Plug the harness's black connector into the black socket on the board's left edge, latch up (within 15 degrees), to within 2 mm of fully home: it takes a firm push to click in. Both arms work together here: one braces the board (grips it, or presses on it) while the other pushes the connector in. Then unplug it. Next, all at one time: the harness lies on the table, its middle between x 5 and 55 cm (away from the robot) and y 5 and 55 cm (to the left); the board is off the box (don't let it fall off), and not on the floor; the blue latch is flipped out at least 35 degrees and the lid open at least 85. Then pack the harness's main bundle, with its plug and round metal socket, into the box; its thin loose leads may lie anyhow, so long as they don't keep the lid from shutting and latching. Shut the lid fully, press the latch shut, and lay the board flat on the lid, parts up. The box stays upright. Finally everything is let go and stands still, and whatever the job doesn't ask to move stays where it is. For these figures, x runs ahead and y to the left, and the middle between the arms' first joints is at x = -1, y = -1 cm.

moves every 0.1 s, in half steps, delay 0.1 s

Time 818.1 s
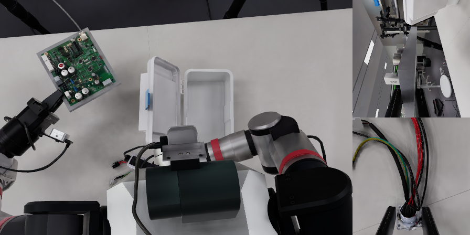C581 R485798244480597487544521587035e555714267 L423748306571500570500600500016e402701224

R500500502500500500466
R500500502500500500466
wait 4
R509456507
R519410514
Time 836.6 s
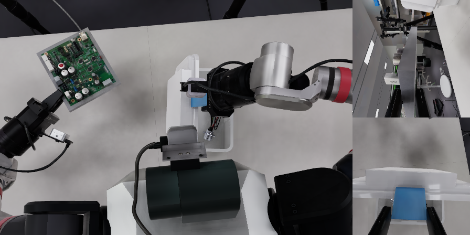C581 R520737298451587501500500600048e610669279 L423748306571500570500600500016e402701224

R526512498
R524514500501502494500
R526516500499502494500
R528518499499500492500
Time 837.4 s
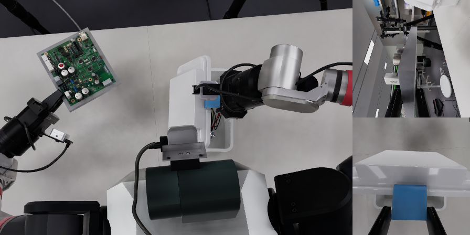C581 R531743298460592501501500600048e613667277 L423748306571500570500600500016e402701224

R524516500499500494500
R520518500501500494500
R522520500501500494500
R522522498499500494500
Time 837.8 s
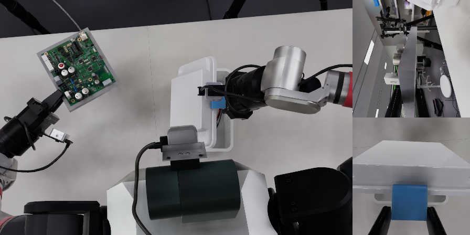C581 R535747298464593501500499600048e614667276 L423748306571500570500600500016e402701224

R522524498499500492500
R522524498499500492500
R520522500499502494500
R522522500501500494500
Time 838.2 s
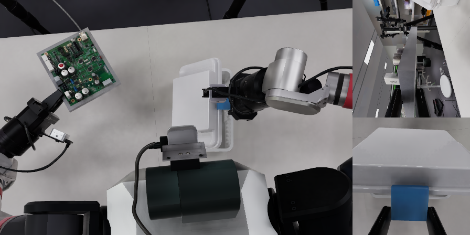C581 R540751298468595500501500600048e614668275 L423748306571500570500600500016e402701224

R518520500501500494500
R516522497501500494500
R516524499499500494500
R516526497499500494500
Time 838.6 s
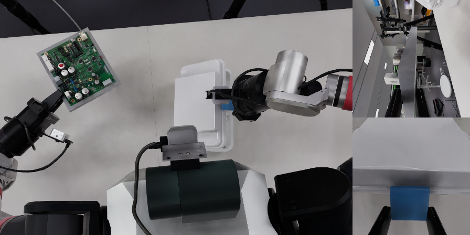C581 R543755298473596501500500600048e614669275 L423748306571500570500600500016e402701224

R514526497499500494500
R514526497499500492500
R514526497499500492500
R514526497501500494500
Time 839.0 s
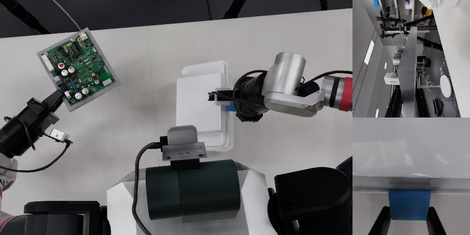C581 R546760298477597500500500600048e613671275 L423748306571500570500600500016e402701224

R512524497500502496500
R510524497498502496500
R508526497499500494500
R508528499499498494500
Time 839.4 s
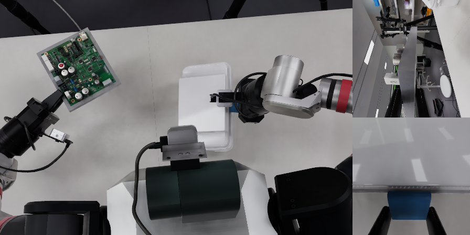C581 R549765298482598501501500600048e612674275 L423748306571500570500600500016e402701224

R508530499499500494500
R508530497501500494500
R508528497501500494500
R508528497499500494500
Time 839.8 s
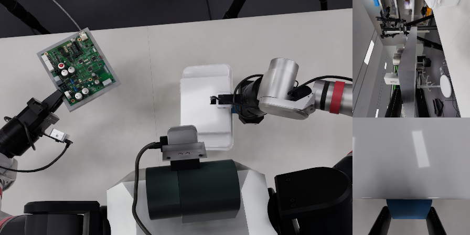C581 R551771298486599501500499600048e610677276 L423748306571500570500600500016e402701224

R506524497499500494500
R504522498
R502522498
R500520498
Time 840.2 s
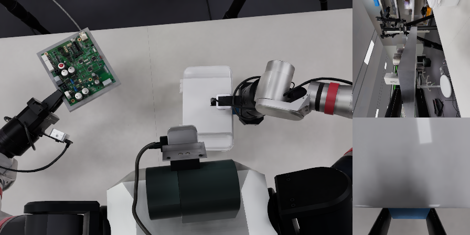C581 R552776298489599500501500600048e609680276 L423748306571500570500600500016e402701224

R498518498500500498500
R498516498
R498516498
R500514498
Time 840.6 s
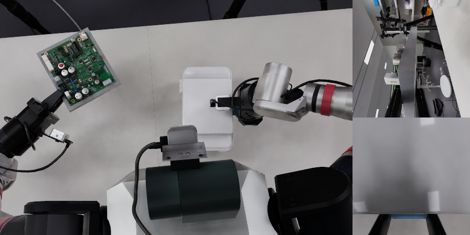C581 R552779298490600501501499600048e608682276 L423748306571500570500600500016e402701224

R500512498
R498512498
R498510498498500498500
R500510498
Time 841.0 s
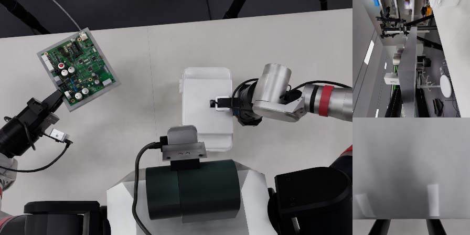C581 R552781298490600500501500600048e607683276 L423748306571500570500600500016e402701224

R502508498
R502508498
R502508498
R502508498
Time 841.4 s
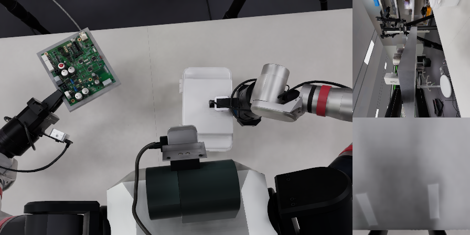C581 R552783298490600500501500600048e606684276 L423748306571500570500600500016e402701224

R504508496
R504508496
R504508498
R504510498
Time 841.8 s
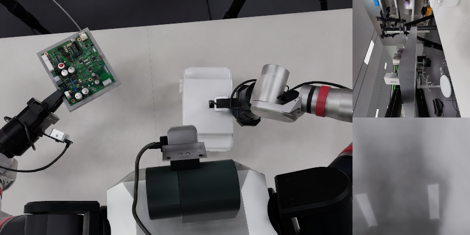C581 R552784298490600500500500600048e606685276 L423748306571500570500600500016e402701224

R504510496
R504508496
R504508496
R504508496500500496500
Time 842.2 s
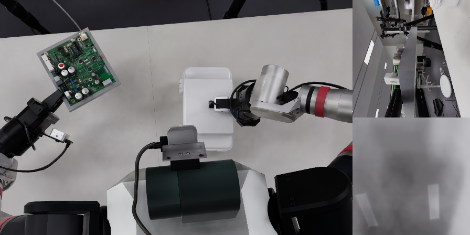C581 R552785298490600500501500600048e605685276 L423748306571500570500600500016e402701224

R504506496
R504504496
R504504496
R504504496
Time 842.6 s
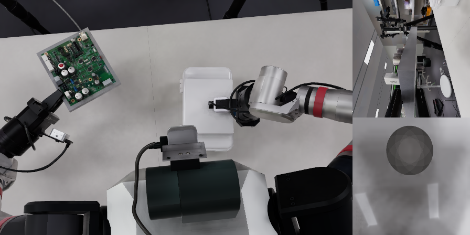C581 R552785298491600501501499600048e605686276 L423748306571500570500600500016e402701224

R504502496
R504502498
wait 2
R500500498498500500490
R500500500
hold
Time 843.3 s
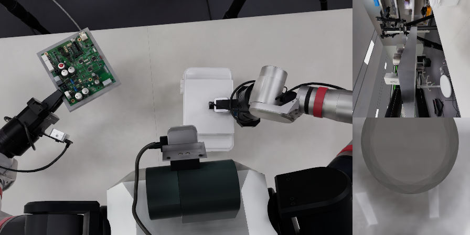C581 R552786298492600500500500600048e605686276 L423748306571500570500600500016e402701224

hold
hold
R494506499501500516490
R488510501501500532490
R486512501500502538490
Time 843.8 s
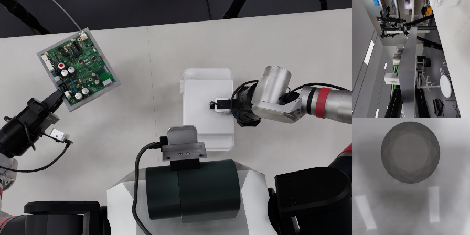C581 R551786298484599500500500600048e606686275 L423748306571500570500600500016e402701224

R488510501501502536490
R494506499500502522490
R494504499500502520490
R492506501500502524490
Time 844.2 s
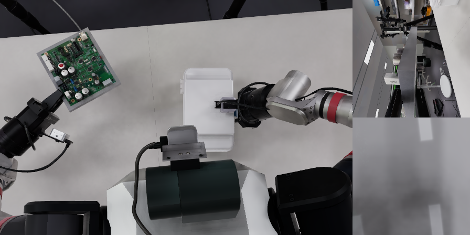C581 R549788297462593500500500600048e610685271 L423748306571500570500600500016e402701224

R492506501500502524490
R492506503500502522490
R492504503500502520490
R494504503500502518490
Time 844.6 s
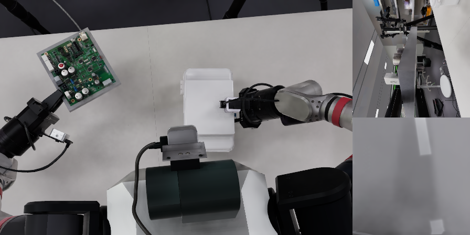C581 R547789297447585500500500600048e611688267 L423748306571500570500600500016e402701224

R494504503501502516490
R498504502501502510490
R498504502501502508490
R496504504501502510490
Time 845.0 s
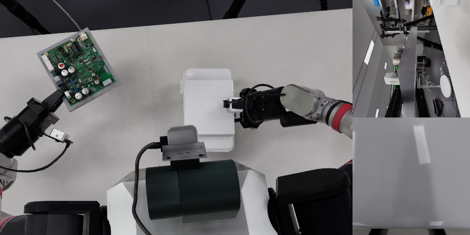C581 R545789297439579500500500600048e610692262 L423748306571500570500600500016e402701224

R496504504501502512490
R496504504501502512490
R494504503501502512490
R494504503501502512490
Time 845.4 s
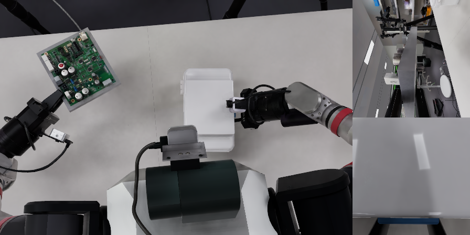C581 R544789297432573500500500600048e609696259 L423748306571500570500600500016e402701224

R494504503501502508490
R494504501501502510490
R492504501501502516490
R492504501500502518490
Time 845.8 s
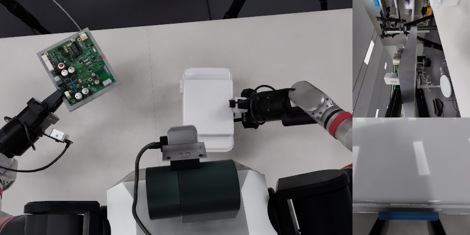C581 R543789297425566500500499600048e606700257 L423748306571500570500600500016e402701224

R492504501500502518490
R494504501501502512490
R494502501500502520490
R496502502501502532490
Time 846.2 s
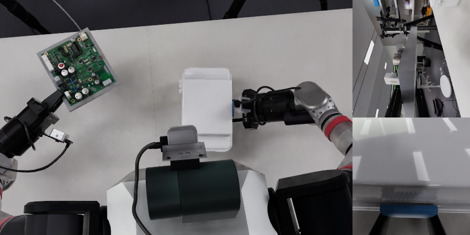C581 R542789297416555501500499600048e601705256 L423748306571500570500600500016e402701224

R496502504500502520490
R499504506
R499504506
R502504504
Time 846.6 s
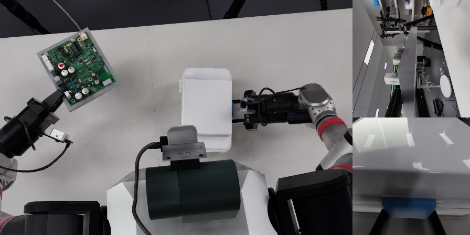C581 R542789297411547501500500600048e596708257 L423748306571500570500600500016e402701224

R501504506
R499504506
R499504506
R501504506
R501504506500502498514
R499504506500502498513
R499500506502500500509
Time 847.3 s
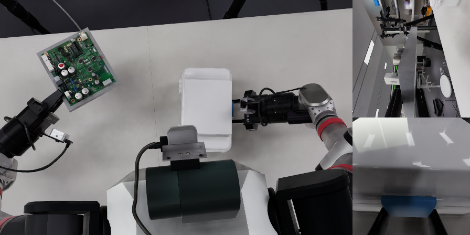C581 R542790297412548501501500600059e595708257 L423748306571500570500600500016e402701224

R498496504
R500498504
hold
hold
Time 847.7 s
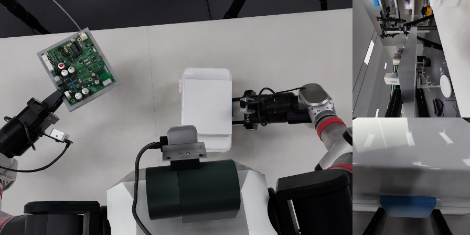C581 R542790297412547501501500600059e596708257 L423748306571500570500600500016e402701224

hold
R522478500
R546460498
R564454498
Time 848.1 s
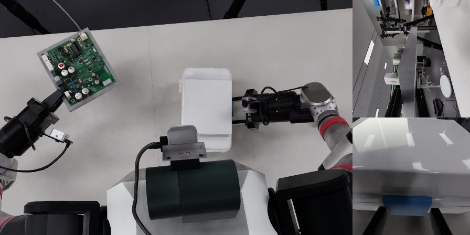C581 R546786298412547501501499600059e599706256 L423748306571500570500600500016e402701224

R558452497
R558452499
R558452497
R536472499
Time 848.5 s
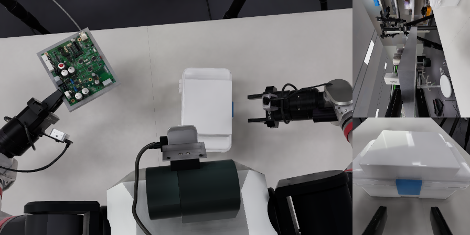C581 R558776297412547501501499600059e608700253 L423748306571500570500600500016e402701224

R512492499
hold
hold
L534512499498506500490e506506501
L625536493494522499490e520520506
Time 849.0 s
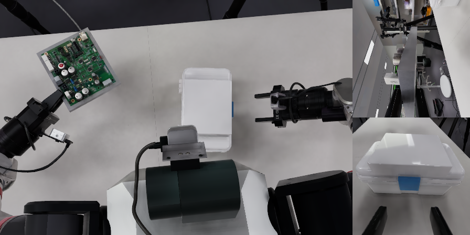C581 R560775297412547501501499600059e610698253 L425749306572501570499600499016e403702224

L737552478492540497490e539536514
L808540452496554498490e550544519
L814508425502556496490e554542519
L765478418508546497490e549534517
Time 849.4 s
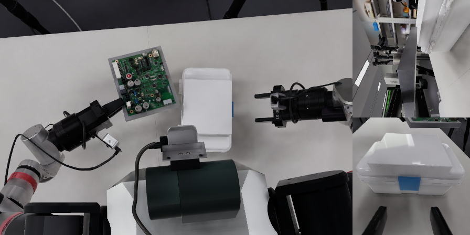C581 R560775297412547501501499600059e610698253 L472758299588504547498600496016e409707226

L669470435508530497490e531520509
L567484472504512498490e514508505
L513498495
hold
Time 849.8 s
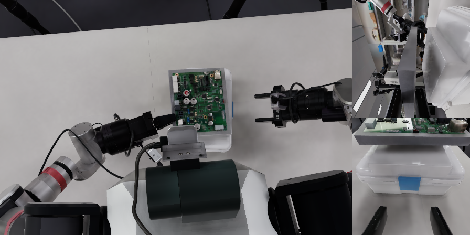C581 R560775297412547501501499600059e610698253 L501754289595501531499600500016e415712228

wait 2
L502512500e509506507
L502542500e526514519
L502560498e542520528
L502550498e536516523
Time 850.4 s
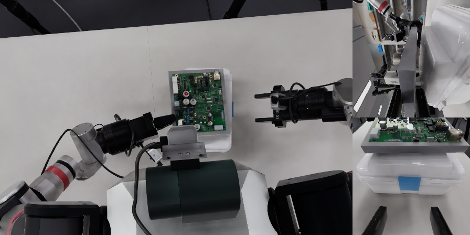C581 R560775297412547501501499600059e610698253 L500761289595501531499600500016e418713230

L502522500e519508514
L502508498
L500504498
L500504498
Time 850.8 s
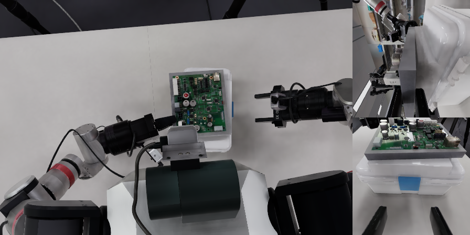C581 R560775297412547501501499600059e610698253 L501764290595500531500600500016e421715232

L500504498
L500504498
L500504498
L500504498
hold
hold
L500502500500500500514
L500502500500500500510
L500500500500500500508
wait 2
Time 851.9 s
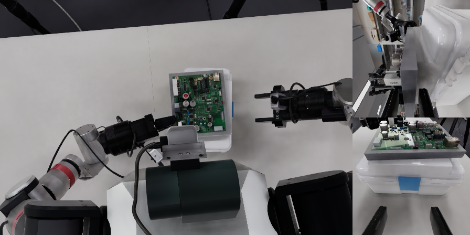C581 R560775297412547501501499600059e610698253 L501764289595500531500600500025e420714232

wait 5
L475500492e488494495
L428500477e465482487
L416502474e459480484
L455502486e479488492
L490498497
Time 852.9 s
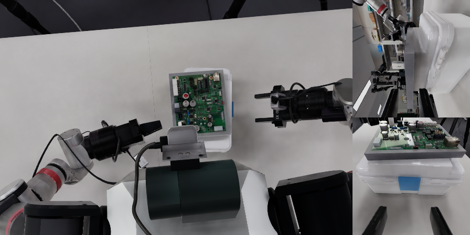C581 R560775297412547501501499600059e610698253 L489764286595501531499600500025e416712230

hold
hold
hold
hold
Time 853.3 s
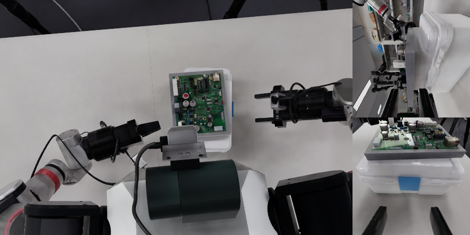C581 R560775297412547501501499600059e610698253 L489764286595501531499600500025e415711230

hold
hold
hold
hold
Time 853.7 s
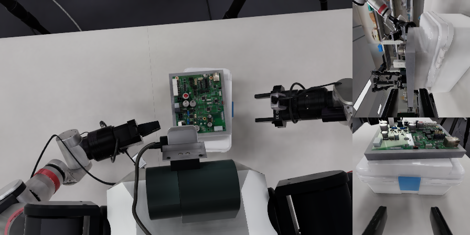C581 R560775297412547501501499600059e610698253 L489764286595500531500600500025e415711230

hold
hold
hold
hold
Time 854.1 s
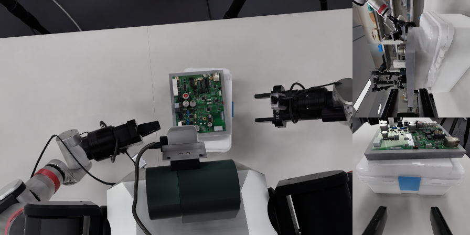C581 R560775297412547501501499600059e610698253 L489764286595500531500600500025e415711230

hold
hold
hold
hold
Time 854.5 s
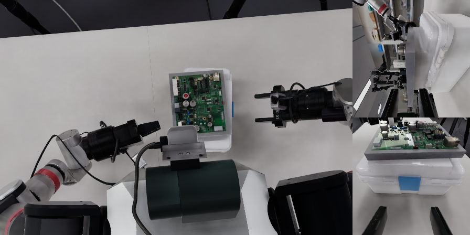C581 R560775297412547501501499600059e610698253 L489764286595500531500600500025e415711230

done
